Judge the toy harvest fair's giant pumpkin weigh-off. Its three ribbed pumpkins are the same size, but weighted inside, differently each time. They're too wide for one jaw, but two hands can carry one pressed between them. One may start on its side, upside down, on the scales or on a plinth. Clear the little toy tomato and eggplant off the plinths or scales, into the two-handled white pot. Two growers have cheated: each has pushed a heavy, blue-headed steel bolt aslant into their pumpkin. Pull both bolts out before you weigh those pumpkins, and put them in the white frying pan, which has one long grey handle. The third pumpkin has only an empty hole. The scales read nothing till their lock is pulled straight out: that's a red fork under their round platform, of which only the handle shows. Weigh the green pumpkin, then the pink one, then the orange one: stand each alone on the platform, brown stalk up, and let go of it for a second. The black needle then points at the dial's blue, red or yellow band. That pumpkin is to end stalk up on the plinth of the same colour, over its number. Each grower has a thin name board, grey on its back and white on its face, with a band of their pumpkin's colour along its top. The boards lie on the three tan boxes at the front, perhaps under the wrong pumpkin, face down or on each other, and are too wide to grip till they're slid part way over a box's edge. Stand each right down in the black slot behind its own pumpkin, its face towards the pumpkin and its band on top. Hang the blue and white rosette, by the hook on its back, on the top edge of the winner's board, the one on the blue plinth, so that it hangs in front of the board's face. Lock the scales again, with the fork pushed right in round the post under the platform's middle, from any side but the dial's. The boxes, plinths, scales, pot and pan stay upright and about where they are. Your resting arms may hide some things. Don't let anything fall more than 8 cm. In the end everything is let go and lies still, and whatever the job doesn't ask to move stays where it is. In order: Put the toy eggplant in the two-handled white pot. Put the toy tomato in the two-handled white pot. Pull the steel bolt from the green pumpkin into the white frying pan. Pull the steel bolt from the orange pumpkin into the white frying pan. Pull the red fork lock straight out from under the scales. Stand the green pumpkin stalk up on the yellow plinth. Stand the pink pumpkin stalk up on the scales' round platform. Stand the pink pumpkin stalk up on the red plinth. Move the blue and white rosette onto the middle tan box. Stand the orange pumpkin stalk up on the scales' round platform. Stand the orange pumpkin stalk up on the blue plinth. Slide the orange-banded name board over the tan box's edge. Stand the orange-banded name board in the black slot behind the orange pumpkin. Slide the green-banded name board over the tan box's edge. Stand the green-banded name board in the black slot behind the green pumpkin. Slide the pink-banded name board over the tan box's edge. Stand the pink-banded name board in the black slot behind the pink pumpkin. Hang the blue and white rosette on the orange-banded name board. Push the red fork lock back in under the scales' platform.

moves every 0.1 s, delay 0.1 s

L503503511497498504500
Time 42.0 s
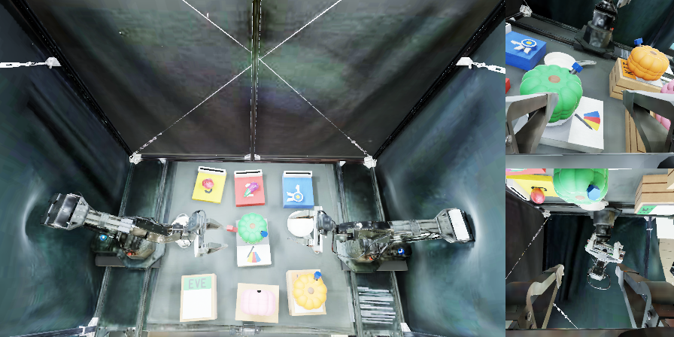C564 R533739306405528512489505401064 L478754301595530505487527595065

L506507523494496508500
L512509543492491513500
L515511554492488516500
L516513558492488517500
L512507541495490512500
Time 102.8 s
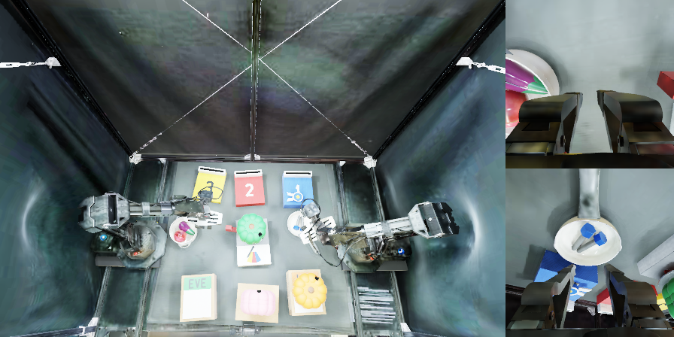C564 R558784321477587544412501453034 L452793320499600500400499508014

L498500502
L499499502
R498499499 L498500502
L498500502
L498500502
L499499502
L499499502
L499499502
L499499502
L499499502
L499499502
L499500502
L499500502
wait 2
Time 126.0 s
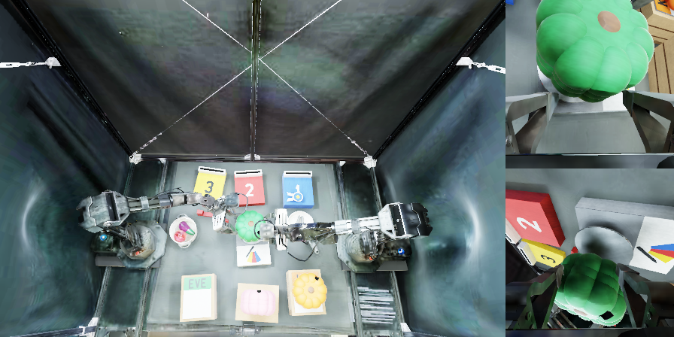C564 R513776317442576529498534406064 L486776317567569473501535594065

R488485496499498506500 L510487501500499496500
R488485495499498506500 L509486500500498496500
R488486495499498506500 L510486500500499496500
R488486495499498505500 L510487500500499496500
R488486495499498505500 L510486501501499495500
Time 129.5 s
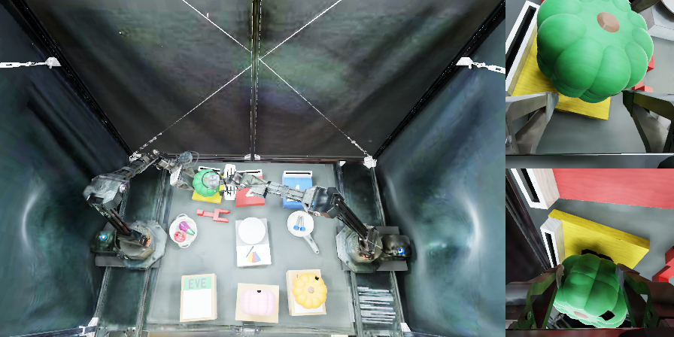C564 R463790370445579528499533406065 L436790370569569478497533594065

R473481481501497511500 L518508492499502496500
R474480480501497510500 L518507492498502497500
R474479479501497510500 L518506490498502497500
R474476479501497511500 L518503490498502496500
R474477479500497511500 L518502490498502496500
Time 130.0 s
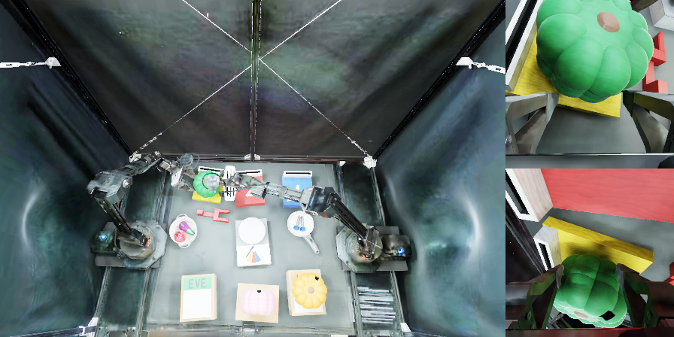C564 R463795371445578528499533406065 L436795371569569478498532595065

R476478478500497510500 L519503489497501496500
R478482477500498509500 L519504489497501497500
R479483476500498509500 L520503488497502497500
R479483476500498509500 L520500489497502497500
R482482476499498508500 L519498489498502497500
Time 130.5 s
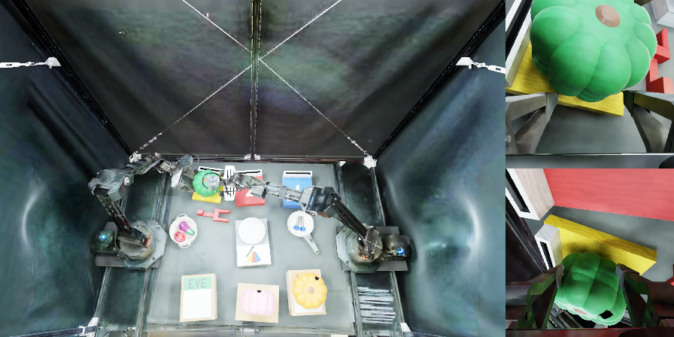C564 R462795372443577529498534406065 L436798371569569478498533595066

R483480474499497508500 L518497489498502497500
R485480474499497507500 L517498489498502497500
R485480474499497507500 L518497490498502497500
R485479475500497506500 L517497489498502498500
R484479475500497506500 L516496490499502498500
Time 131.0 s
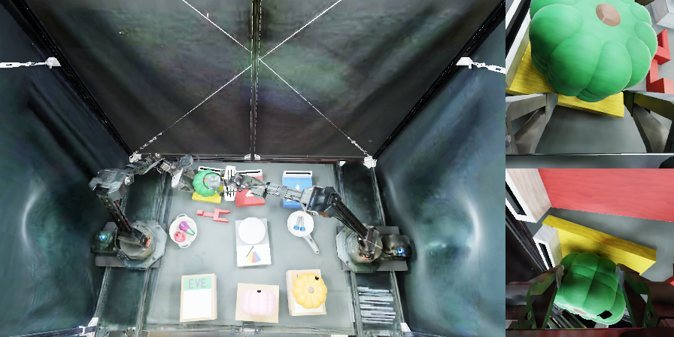C564 R462795371442576529497533406065 L436798370570568477498533594066

R484479475500497505500 L516496490499503498500
R484479475500496505500 L516496490499503498500
R484479475500496505500 L516496490499503498500
R484479475500496505500 L516496490499503498500
R484479475500496505500 L516496491499503498500
R484478476501496506500 L516496491499503498500
R484479475500496506500 L516497490499503498500
R486481478501496505500 L514497491499503498500
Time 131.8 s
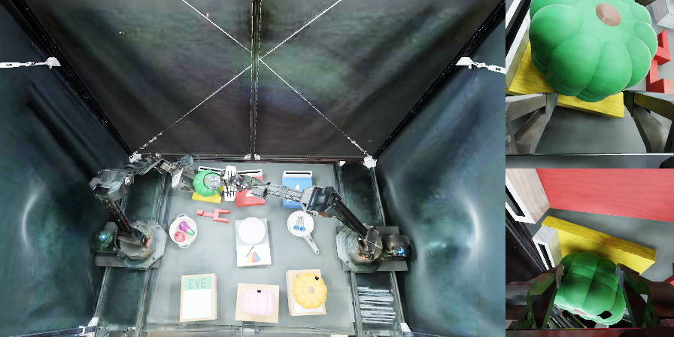C564 R462795371442576529496533406065 L436798370570568477498533594066

R489482480501496505500 L512497492499503498500
R492485484501496505500 L509498493499503498500
R496488487500496505500 L506498495499502498500
R498490491500497504500 L503498496499503498500
R501491495500498504500 L500499498
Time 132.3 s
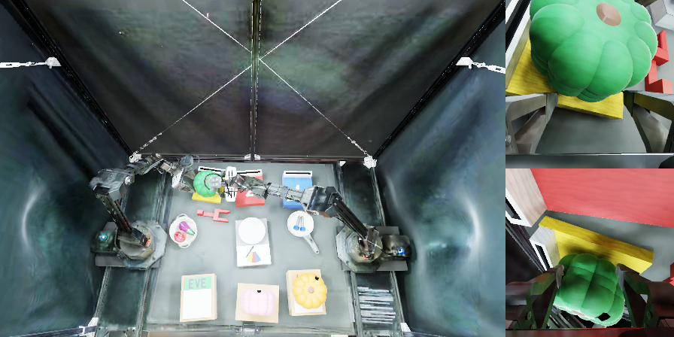C564 R462796371440575527497533406065 L437798370570567476499534594065

R507491499500499503500 L494498500
R512489501 L489497502
R520475500 L480488504
R526465496499501503500 L473480504
R529450484497501503500 L474466495500499500500
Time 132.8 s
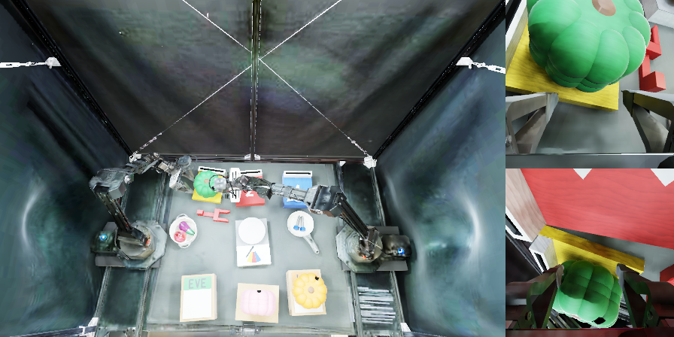C564 R468796369439575526499532405065 L433797369570566473502536593065

R531442471495501502500 L478457486
R532443456493500501493 L493457466499500501493
R531447443492500501493 L504464449498501501493
R530454433491500501492 L517474437497502501493
R530459428492500500500 L524481430497502501500
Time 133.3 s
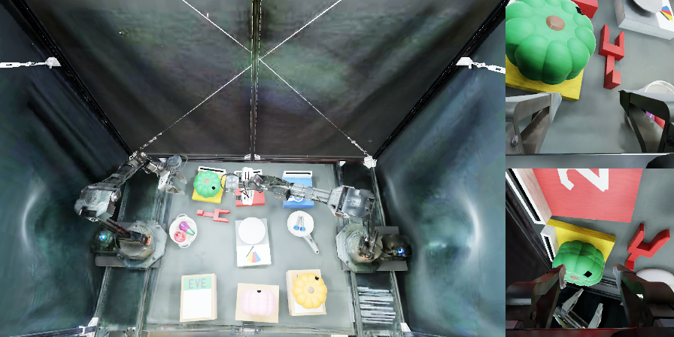C564 R481776356439576521497524403057 L429781358569567472501537593058

R532465427492499500495 L529486429497501501495
R532468427492499500500 L529489431
R533472427492499499500 L528492435498501501500
R533475427492499499500 L527495438
R534478426492499499500 L525496444497501501500
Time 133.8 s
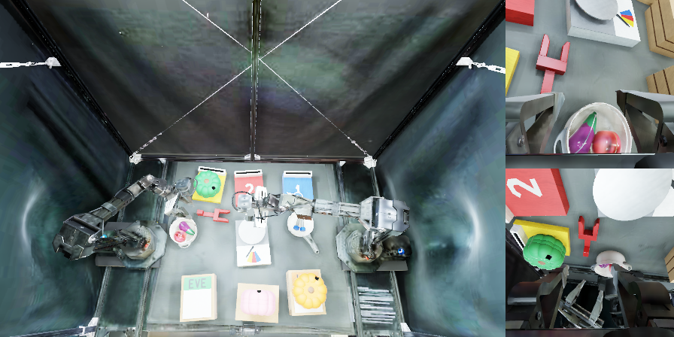C564 R494761326439579512496512401052 L441775328567567469503540592053

R534480427492499499500 L524497448
R534483427492499499500 L522498453
R534485427493499498500 L521499455498500500500
R534488426493499498500 L520500458
R534491426493499498500 L520500459498500501500
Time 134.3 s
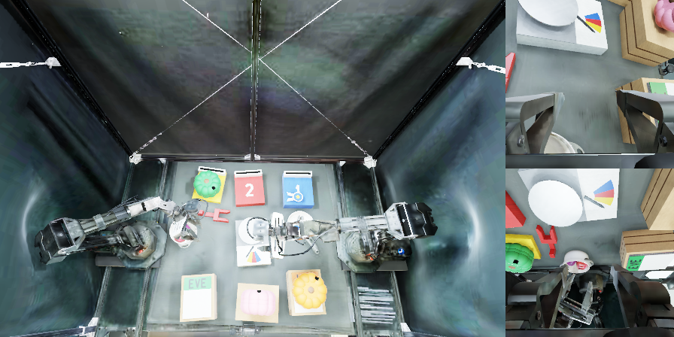C564 R508752295440580502494499400052 L452773306566567466504542590053

R534496426492499498500 L521500458
R534499427492498498500 L522500458499501501500
R533508429492498498500 L526499456
R532516430493498498500 L529498453500500500500
R527531440494499498500 L532498447500500500500
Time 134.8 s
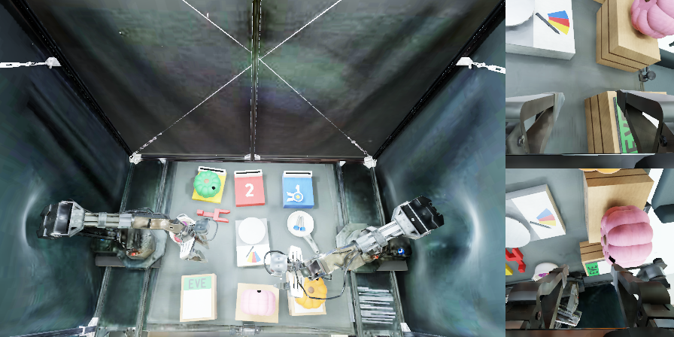C564 R521749264441580492493485401052 L460773286564567463503546589053

R522543449495498499500 L534498444500501500500
R515553467496498499500 L536498443500502499500
R510556479497498499500 L536499443500502498500
R506550490 L535500448500501498500
R505544495 L533500453500502498500
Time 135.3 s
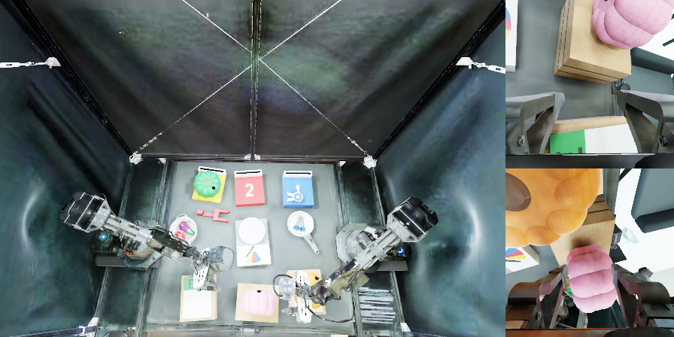C564 R527766247441579485492476403052 L474773260562568461501549587053

R505529497 L528500463500502498500
R505517497 L524501472
R506510498 L516498484
R507509498 L510496493
R506510499 L506494498
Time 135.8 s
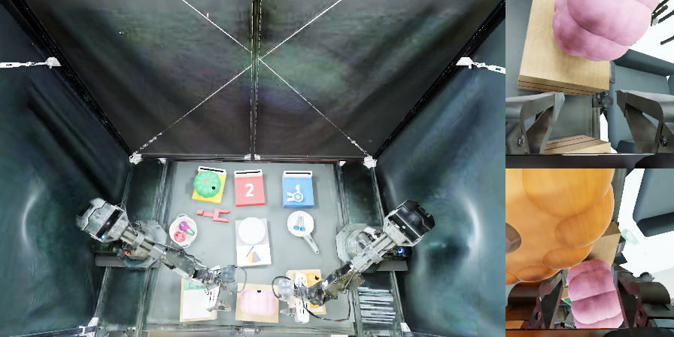C564 R527773247440579485493476403052 L482776247560569460502549587053

R506509499 L505495500
R506509498 L505494499
R506508498 L505494500
R506508498 L504495500
R507509498 L504494500
R506508498 L504495500
R506509498 L504494500
R506509498 L504495500
R506509498 L504494500
R506509498 L504494500
R506509498 L504494500
R506508498 L504494500
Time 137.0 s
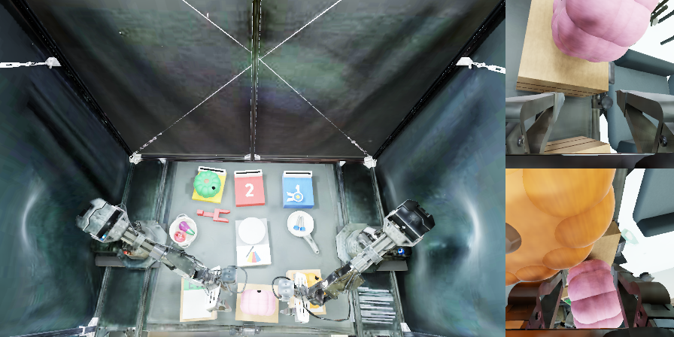C564 R526773247440579485493476403052 L482776247561569460502549587053

R506507499 L504494500
R506508499 L504495499
R506508498 L503496500
R506508499 L502497500
R506507499 L501498500
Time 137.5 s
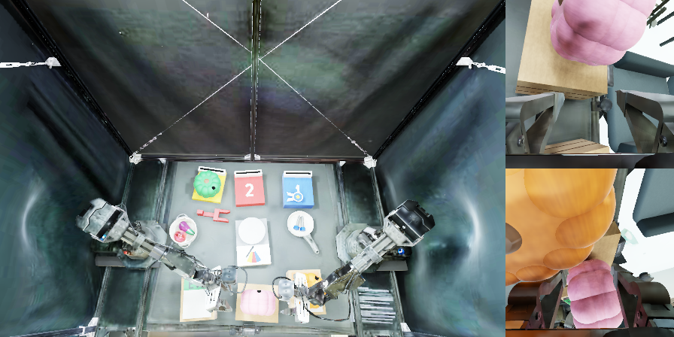C564 R526773247440579485494476403052 L483775247562567460503549587053

R506507499
R506507499
R506507499
R506507499
R506508499
R506508499
R506508499
R506507499
R506507499
R506508499
R506508499
R506508499
R506507499
R502508498 L505499500
R497510497 L513499498
R491510497 L520500499
R487510497 L523502502
R488508499 L521503504
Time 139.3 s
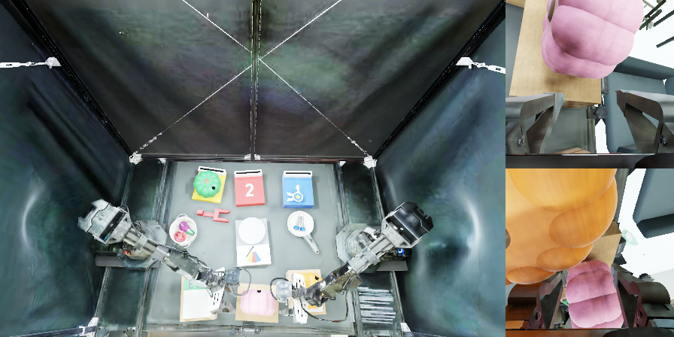C564 R525774246441579485494477403052 L488773245563566459505549587053

R489504500 L518504505
R490499501 L513505506
R490497502 L511505506
R490495504 L511504507
R489494504 L511505508
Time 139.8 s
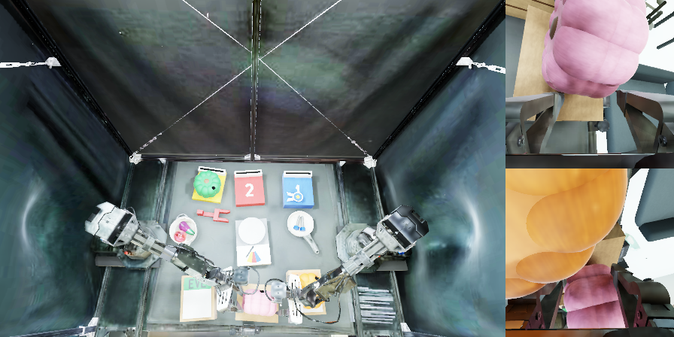C564 R522777246443581485493477403052 L493773246562566458505549587053

R487494506 L513504509
R484494508 L513503510
R483493510 L513503511
R481492512499502502500 L514501514
R481489513499502502500 L515496516499497499500
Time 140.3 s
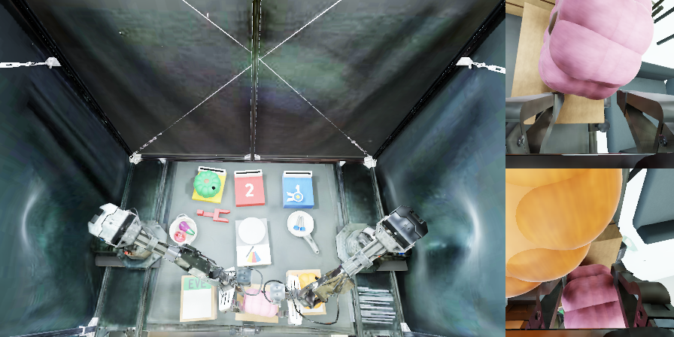C564 R522778245445582483495477403052 L494774245560568457506550587053

R480484513499503503500 L515492517499497499500
R480475514499503504500 L515482516500496498500
R479466515499503504500 L516474516500495498500
R478456514499504505500 L516464514499495497500
R477449514498504506500 L516459513499496496500
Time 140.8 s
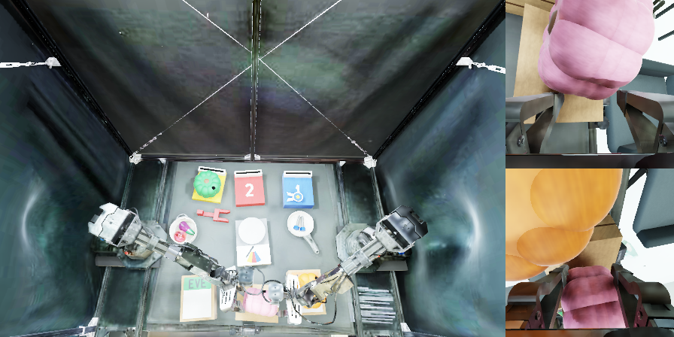C564 R522776245448584483496478403052 L494771246557570457506549587053

R476450514498504507500 L516460513499496495500
R476452515498504507500 L516462514499495495500
R477461516498504508500 L516471514499495495500
R477469516498504508500 L517480514499495495500
R476475516498504508500 L516486514499496496500
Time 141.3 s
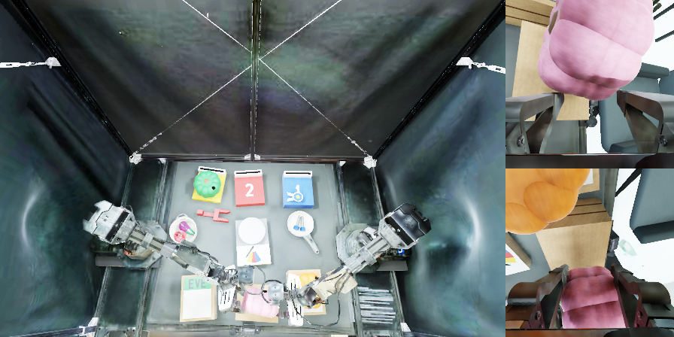C564 R522766245449584483496478403052 L494762246557570457505550587053

R476476516498504508500 L517487515499496496500
R476476516498504508500 L517488514500496495500
R476476517498504508500 L517488515500496495500
R476477517498504508500 L517489515500496495500
R476477517499504508500 L517489515499495495500
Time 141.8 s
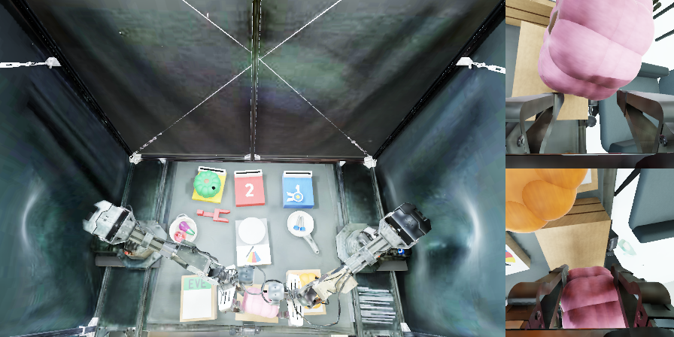C564 R522766244449584483495477403052 L494761245557570457505550587053

R476477517499504508500 L517489515499495495500
R476476517498504508500 L517489515499495495500
R476477516499504508500 L517489515499495495500
R476477517499504508500 L517489515499495495500
R476477517499504508500 L517489515500496495500
R476477519501504507500 L514490514502496496500
R476478521504503507500 L511491513504496496500
R474477523506502507500 L509492513506495496500
R473478523507502507500 L508492513508495496500
R472478524509502507500 L508492513510496496500
R471477525510501507500 L508493515511496496500
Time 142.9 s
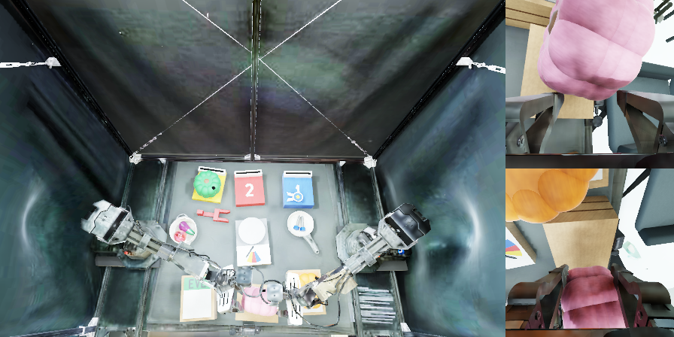C564 R521765247450586489497485401052 L493761247558573464503542591053

R472478528511501507500 L508494519512496496500
R472477531512501508500 L509494522514496496500
R471477537515500509500 L508495528516495496500
R471476540516499509500 L508495532518495496500
R470477546518499509500 L509496540520494496500
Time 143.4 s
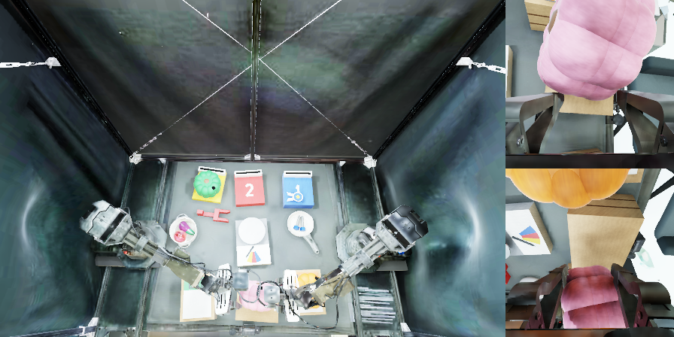C564 R519764254451587503501504400052 L492761252560578481500524597053

R470477550519498509500 L510496545521494496500
R470477552519498510500 L510496548521494496500
R471478550517498510500 L509498548519495497500
R474479548515498510500 L509500546517496497500
R477479543513498510500 L509499542515496496500
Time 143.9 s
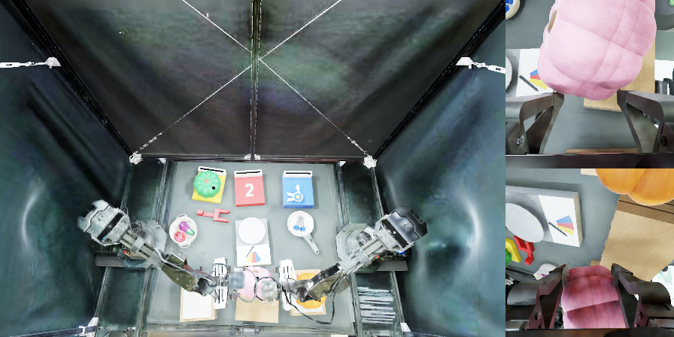C564 R517764267449584521506528404052 L489762263560580504495499600053

R479479538511499510500 L508500538512496496500
R480478533509499510500 L508498534510497497500
R482479528507499509500 L508498530508497497500
R482478526506499509500 L508498526507497497500
R483479524505499508500 L508499525507497497500
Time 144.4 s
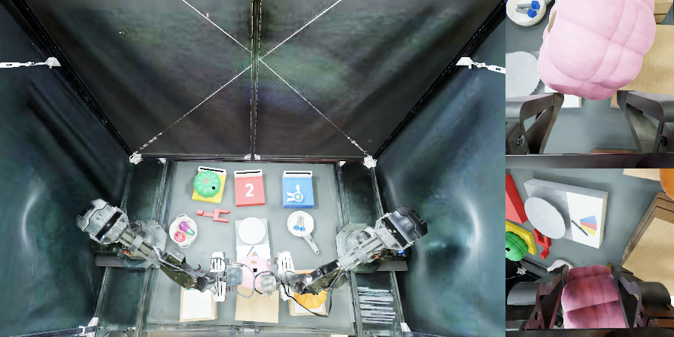C564 R515765276447579530508540409052 L488763271560578515493486599053

R483480522505499508500 L508499524507497497500
R484479521504499508500 L508499523506497498500
R484480519504499508500 L508498521505497498500
R485480516502499508500 L508498518504498498500
R485479514502500508500 L508498517503498498500
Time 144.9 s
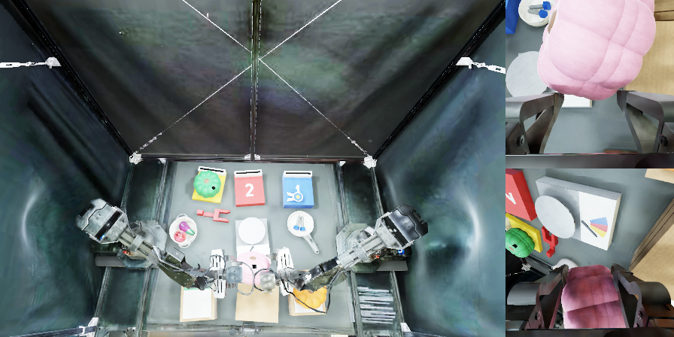C564 R515765280446577533509545411052 L487763274560577520492481598053

R485479512501500508500 L508498515503498497500
R485479511501500508500 L508498515503498497500
R485480511501500507500 L509498514503498497500
R486480510500500507500 L509498513503498498500
R486480510500500507500 L509498513503499498500
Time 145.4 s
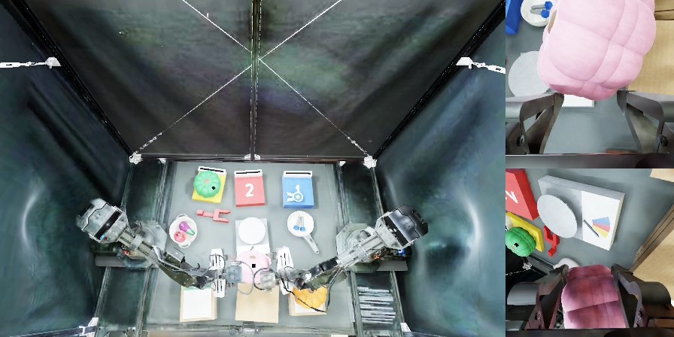C564 R514765281446577534509545411052 L487763275560577521492480598053

R486480509500500507500 L509498513502498498500
R486480509500500508500 L509498512502498497500
R486480509500500508500 L509498512502498497500
R486480509500500507500 L509498513502499497500
R486480509500500507500 L509498512502499498500
R485482524507499508500 L508501527509497498500
R484484539513498509500 L508503542515496499500
R484484538512498509500 L508503540514496499500
R484485540513497509500 L507504543516496499500
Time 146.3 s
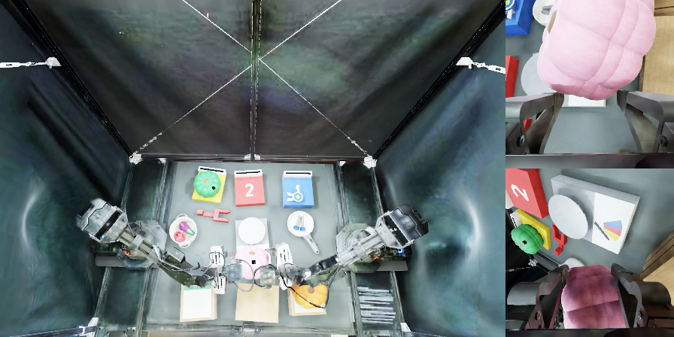C564 R514765287444573539510553416052 L487764280559575528490473596053

R485487544515496509500 L507504546518496499500
R486486535513497509500 L507504539515497499500
R486486535514497509500 L506505539517497499500
R486487537516496509500 L506506541519497500500
R486487529512496508500 L505505532515498500500
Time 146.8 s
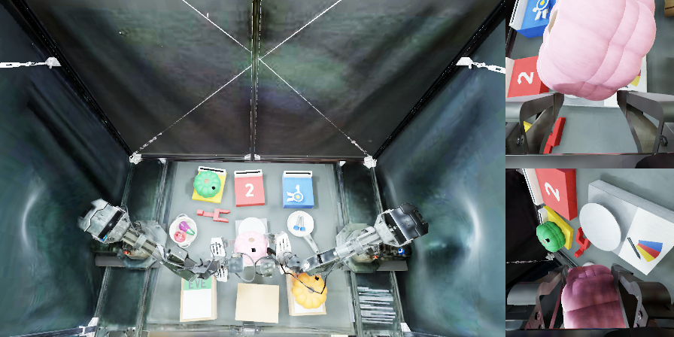C564 R513767302440562551511569429052 L486766294556569546486453587053

R487489529514496508500 L504507532516498501500
R486490530516495509500 L504509533519498501500
R486489522513496508500 L504508526515498501500
R486489520514495508500 L504508524516498501500
R486489518515495509500 L505509521516499502500
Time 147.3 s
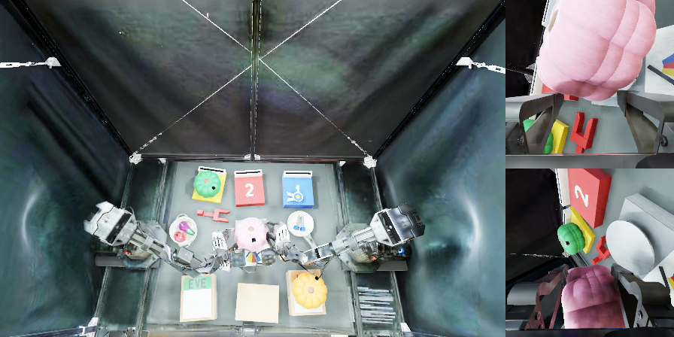C564 R512769315437549560511583445052 L486769306552559562484435575053

R487488514514495509500 L505508518515499501500
R486488510514495509500 L506508516515499502500
R485488506515494509500 L506508513515500502500
R485488504514494508500 L506508511514500502500
R485485499510494508500 L507505507510501500500
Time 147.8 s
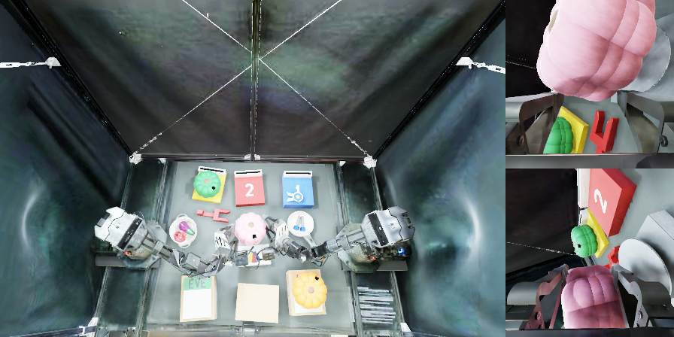C564 R511772323433534566509592462052 L485773313546548575485422560054

R486486495507494507500 L508504504508502500500
R485487492507494507500 L508505503507502500500
R485488491507493506500 L508505503508502500495
R485489490507493506500 L509506502508503501495
R485489488507492506500 L510505502508503501500
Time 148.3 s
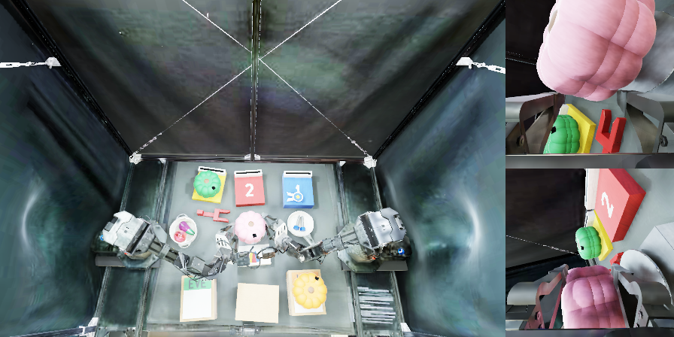C564 R511775326432528568510595470052 L485776315543542580485416552053

R485487487505493506500 L510501501506503500507
R485483486503493506500 L510498500504503499500
R485482484502493507500 L510496499503503498500
R485482484502494507500 L510496499502504498500
R485481484502494507500 L510496499502504498500
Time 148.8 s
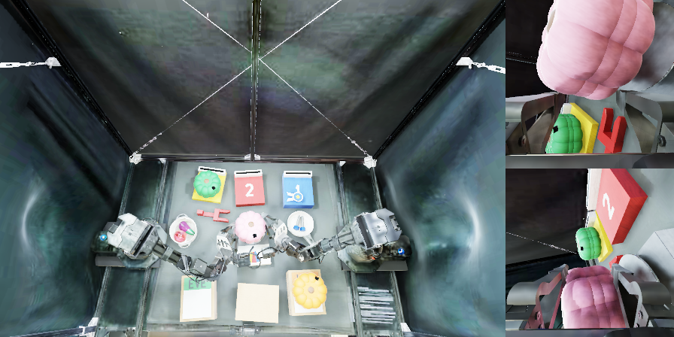C564 R511776326431526568510596474053 L485777315542540581487414549052

R485481484502494506500 L510496499502503498500
R484481484502493506500 L510496499502503498500
R485481484502494506500 L510496499502503498500
R484481484502493506500 L510496499502503498500
R485482484502494506500 L510496499502503498500
R485481484502494506500 L510496499502503498500
R484481484502493506500 L510496499502503498500
R486486483502493506500 L511501500502503498500
R487491483502493506500 L513506501502503498500
R488495483502494507500 L514509501502504498500
R487496482502494507500 L514510500502504497500
